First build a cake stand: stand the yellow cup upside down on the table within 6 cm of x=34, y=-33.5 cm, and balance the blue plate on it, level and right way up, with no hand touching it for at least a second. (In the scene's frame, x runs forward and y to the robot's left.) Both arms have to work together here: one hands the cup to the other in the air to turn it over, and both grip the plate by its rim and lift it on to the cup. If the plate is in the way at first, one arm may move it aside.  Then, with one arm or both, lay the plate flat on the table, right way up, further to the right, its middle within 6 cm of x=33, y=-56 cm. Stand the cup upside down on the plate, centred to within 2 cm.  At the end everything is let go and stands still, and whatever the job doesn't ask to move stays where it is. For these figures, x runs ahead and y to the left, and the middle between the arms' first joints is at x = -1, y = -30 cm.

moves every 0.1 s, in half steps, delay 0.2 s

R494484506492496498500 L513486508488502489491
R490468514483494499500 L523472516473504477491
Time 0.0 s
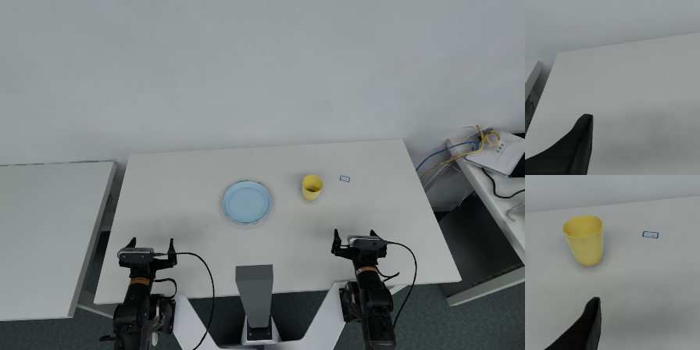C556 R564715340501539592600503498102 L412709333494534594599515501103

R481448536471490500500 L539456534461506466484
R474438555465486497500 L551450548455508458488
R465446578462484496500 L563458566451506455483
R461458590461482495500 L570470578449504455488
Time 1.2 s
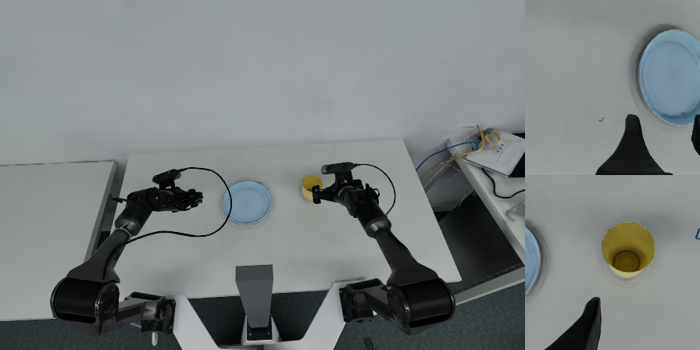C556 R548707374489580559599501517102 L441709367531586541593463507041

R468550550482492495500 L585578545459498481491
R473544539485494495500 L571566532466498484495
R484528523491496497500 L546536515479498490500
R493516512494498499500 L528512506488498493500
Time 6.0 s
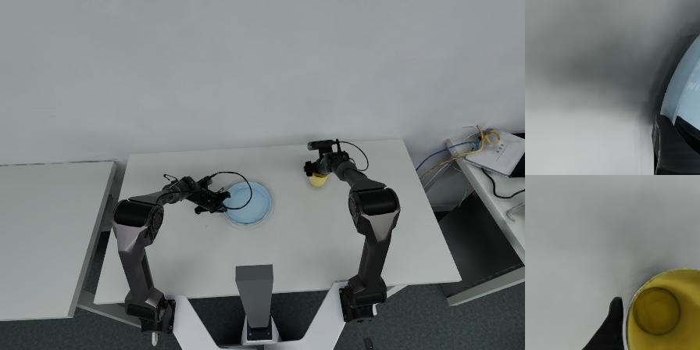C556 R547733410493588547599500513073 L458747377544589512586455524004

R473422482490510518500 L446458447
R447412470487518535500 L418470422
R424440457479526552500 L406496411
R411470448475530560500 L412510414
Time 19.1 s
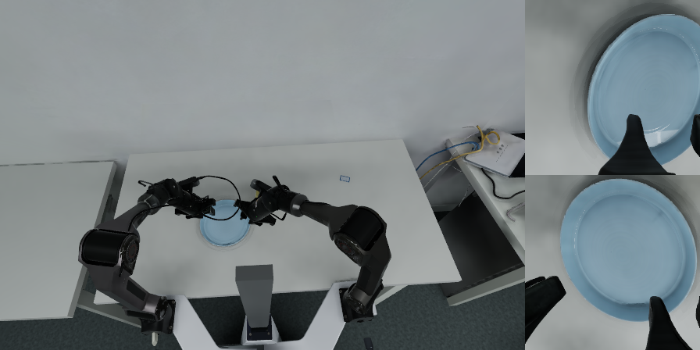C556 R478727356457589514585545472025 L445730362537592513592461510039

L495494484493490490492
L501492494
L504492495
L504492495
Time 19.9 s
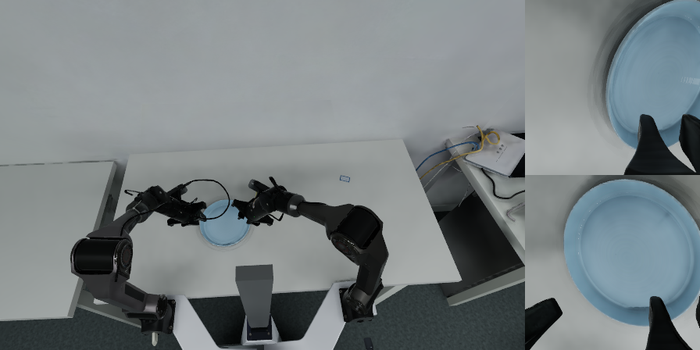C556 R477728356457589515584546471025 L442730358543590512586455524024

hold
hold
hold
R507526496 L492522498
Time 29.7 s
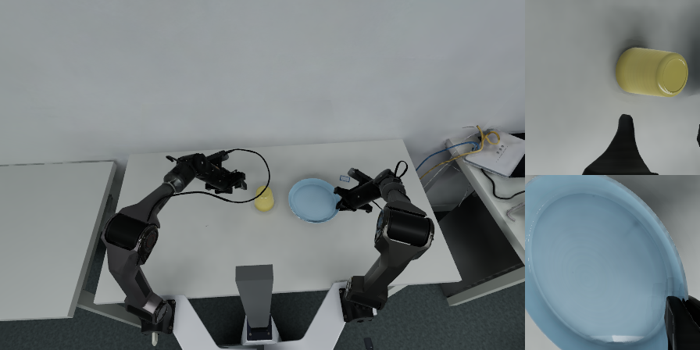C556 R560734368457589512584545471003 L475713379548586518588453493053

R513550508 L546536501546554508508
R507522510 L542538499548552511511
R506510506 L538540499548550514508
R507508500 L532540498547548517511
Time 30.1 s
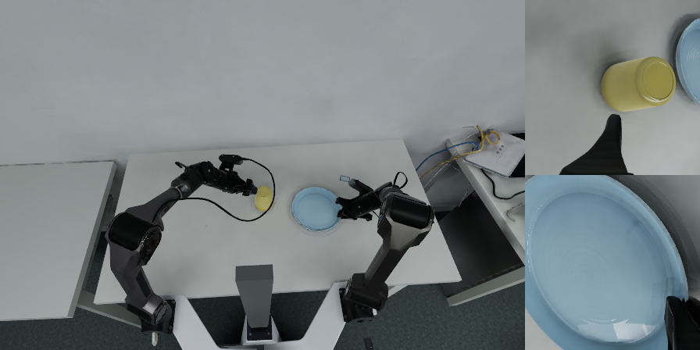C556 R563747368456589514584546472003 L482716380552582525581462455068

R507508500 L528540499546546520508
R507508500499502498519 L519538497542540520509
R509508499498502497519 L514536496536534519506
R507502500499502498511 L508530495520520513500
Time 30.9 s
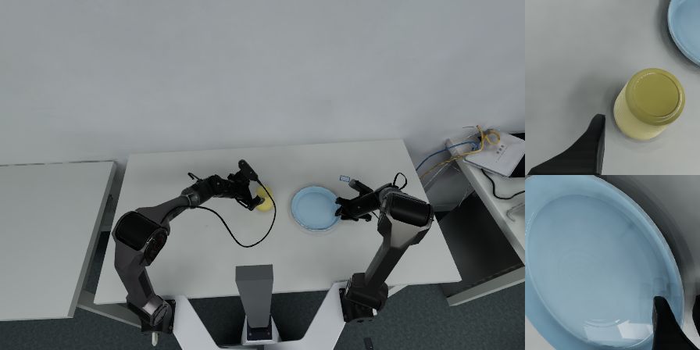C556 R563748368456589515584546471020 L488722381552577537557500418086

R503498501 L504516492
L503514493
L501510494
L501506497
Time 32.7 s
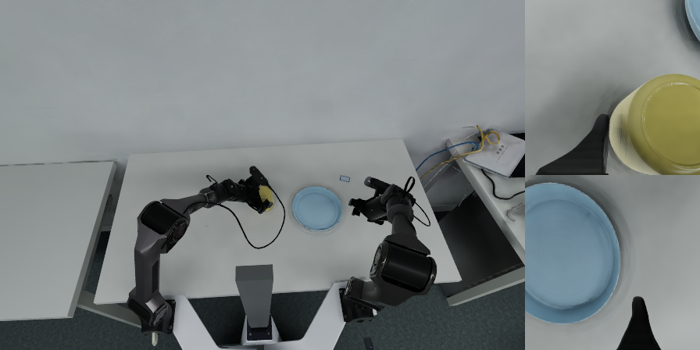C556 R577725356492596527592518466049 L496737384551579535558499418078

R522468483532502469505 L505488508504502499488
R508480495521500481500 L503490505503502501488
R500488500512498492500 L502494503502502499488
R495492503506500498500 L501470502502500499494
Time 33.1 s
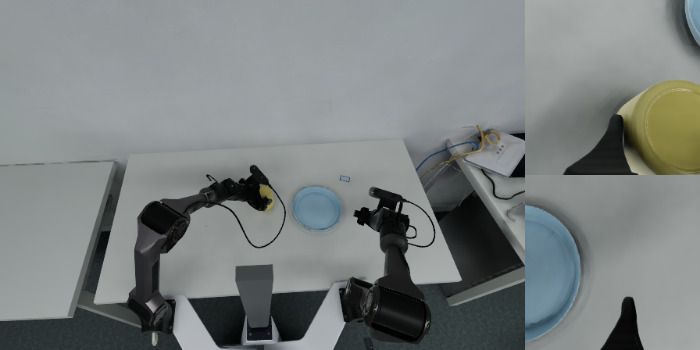C556 R583721351515589543593501464059 L496736385552578536557499418063

R493494504 L502444499500500500494
R493494504 L531420492499500498494
R493494504 L561406487501500497504
R492496503 L596434478
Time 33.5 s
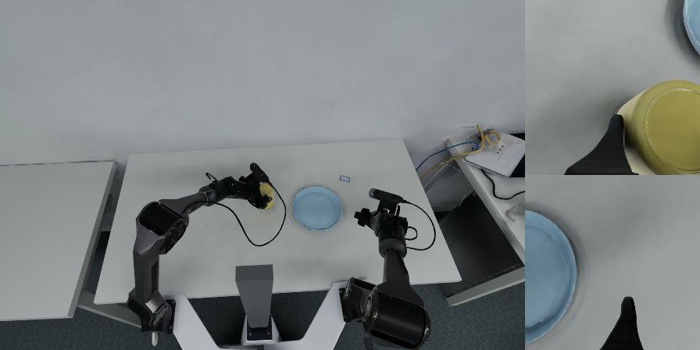C556 R584721351518587545593500464059 L497732386551578536557500418063

R494498502 L617466474
L626492473
L626506473
L623508476
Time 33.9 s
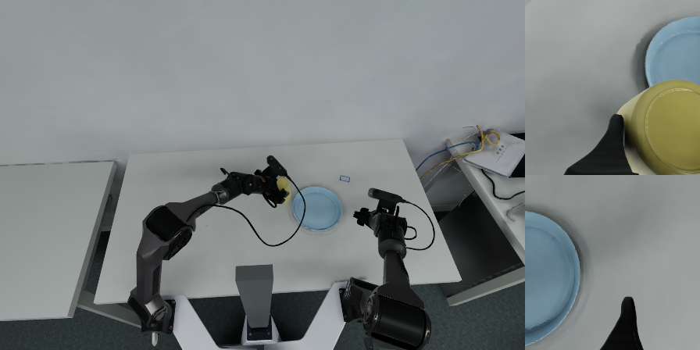C556 R583720351517587547594500465059 L514721384553576537556501417063

L623502479
L606518483497496499500
L587538486
L548554493
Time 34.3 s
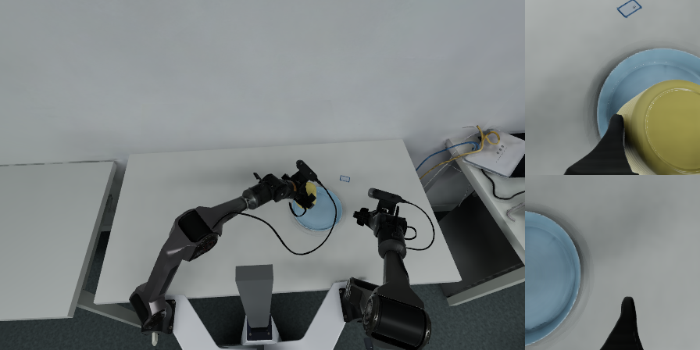C556 R583720351517587547594500465059 L536723379553577536556500417063

L519558500
L503536505
L500512507
L497498507
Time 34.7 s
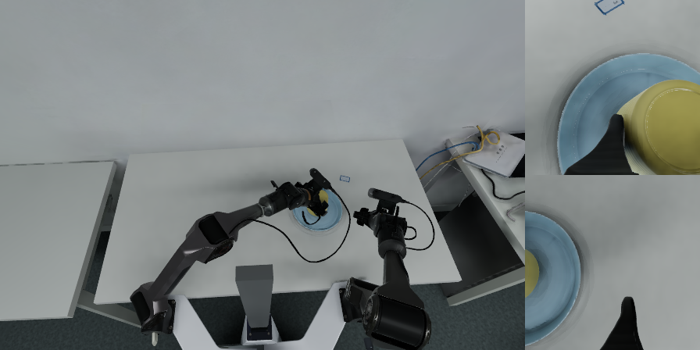C556 R583720351517587547594501465059 L545732377551578535557499418063

L497496507
L496498505
L496498505
L496498505
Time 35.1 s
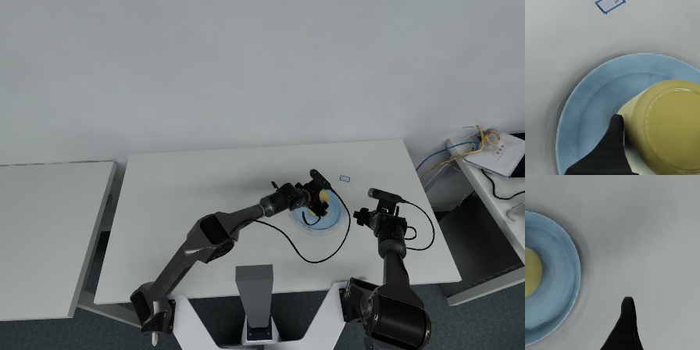C556 R583720351517587547594501465059 L545732377552578535557499418063

L497498502
L498496501
L499494503
L501494502
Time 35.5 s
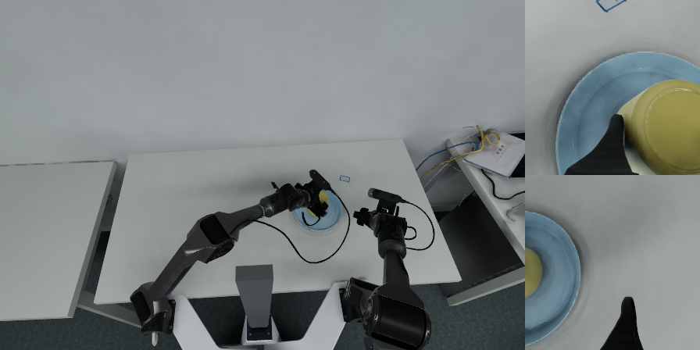C556 R583720351517587547594501465059 L545733377552578535557499418063

L501494502
L500496500
hold
hold
hold
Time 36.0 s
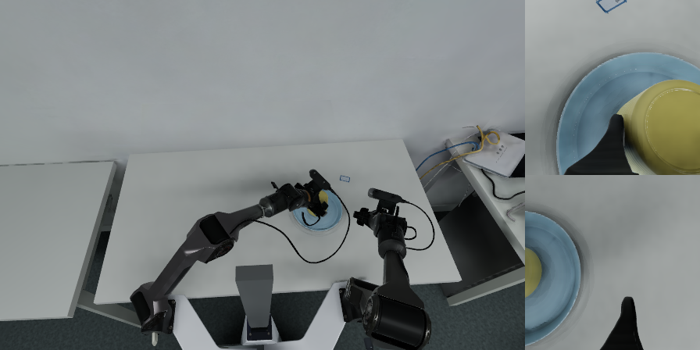C556 R583720351517587547594501465059 L545733378552578536557499418063

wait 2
L497512495
L496522491
L497518492
L498510497
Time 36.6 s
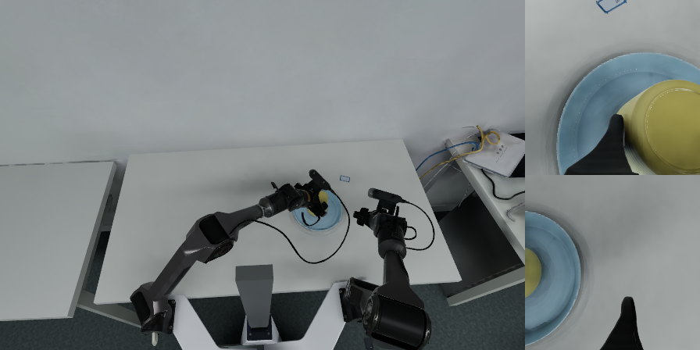C556 R583720351517587547594501465059 L544733377552578536557499418063

hold
hold
L502498499500500500526
L502498499500500500526
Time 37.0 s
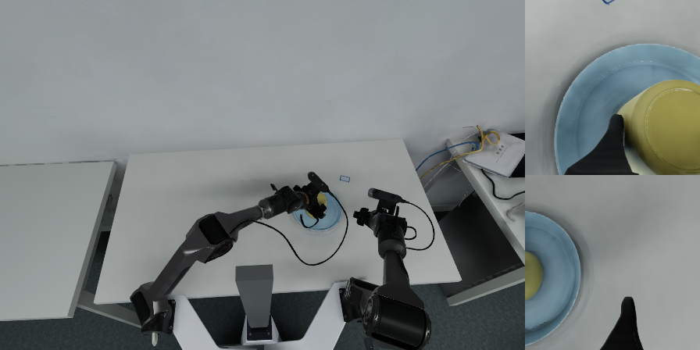C556 R583720351517587547594501465059 L544735377552578536558499418063

L502498499500500500515
hold
hold
hold
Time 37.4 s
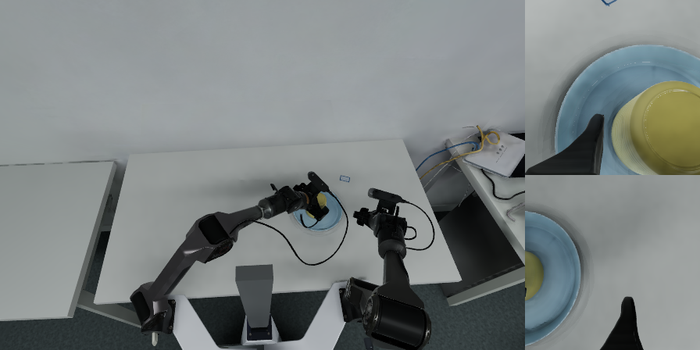C556 R583720351517587547594501465059 L544735377552578536558499418088

hold
L489484490
L476466482
L456442466
L443426456
L436424454
L436430454
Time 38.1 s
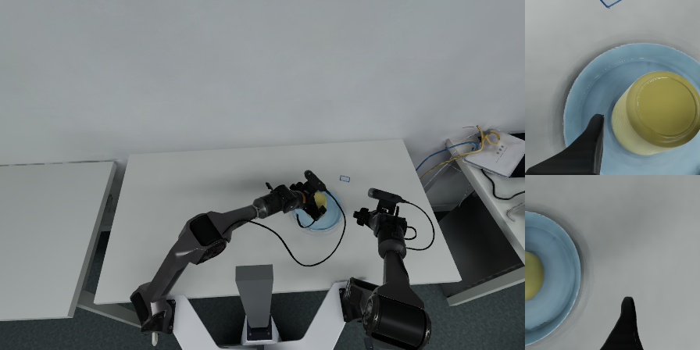C556 R583720351517587547594501465059 L539728374552578536558499418088

L449452462
L460470469
L477492479
L487504487
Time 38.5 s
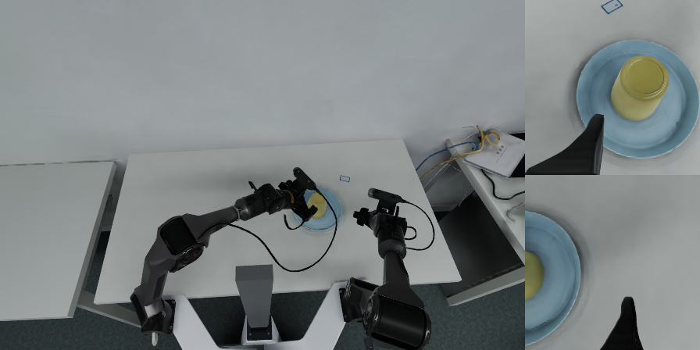C556 R583720351517587547594501465059 L530714367553576537558499418088

L492512491
L493514493
L494514494
L496512493
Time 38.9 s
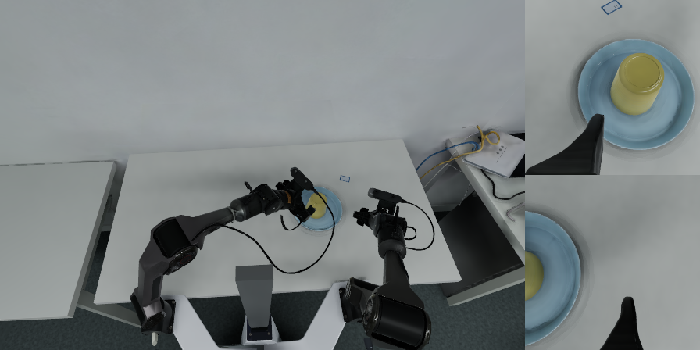C556 R583720351517587547594501465059 L528712366553576537558499418088

L497510495
L498508497
L499504498
hold
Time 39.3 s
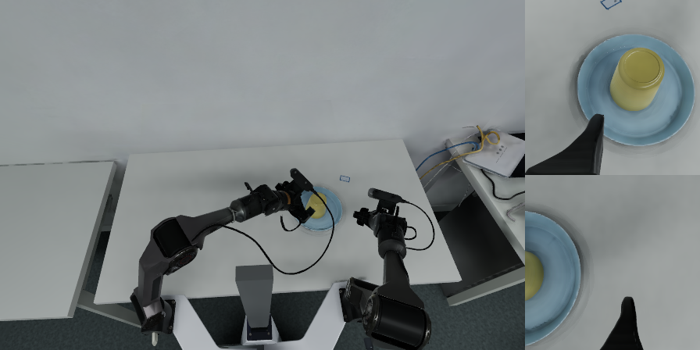C556 R583720351517587547594501465059 L528713365552577536558499418088

hold
hold
hold
hold
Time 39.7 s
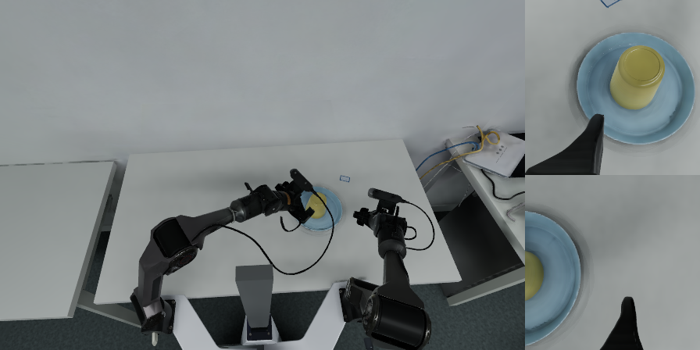C556 R583720351517587547594501465059 L528714365552577536558499418088

hold
hold
hold
hold
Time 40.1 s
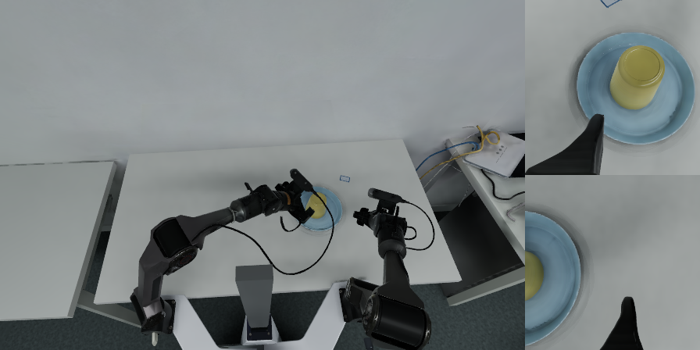C556 R583720351517587547594501465059 L528714365552577536558499418088

hold
hold
hold
hold
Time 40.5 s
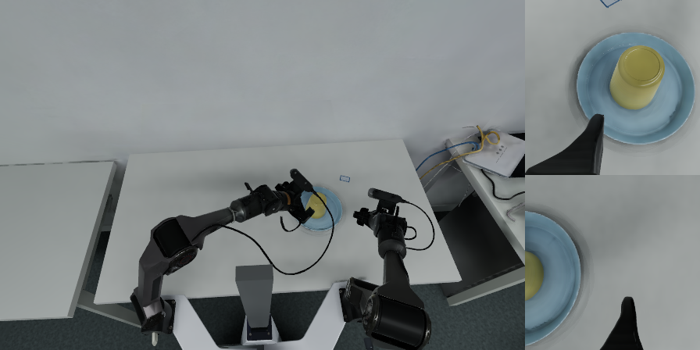C556 R583720351517587547594501465059 L528714365552577536558499418088

done
